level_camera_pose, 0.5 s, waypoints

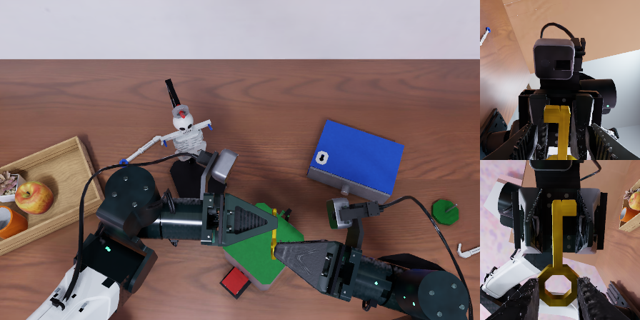R 51 516 116, -95 -12 28, -4 96 28, 27. L 33 505 155, 100 4 -3, 4 -96 -26, 27. Camera 803, -1 90 44, 100 1 0
R513629279405488528496596528027 L508626289600504497504404474027

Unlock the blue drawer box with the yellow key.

R513629279405488527496596529014 L508626289600504497503403474000
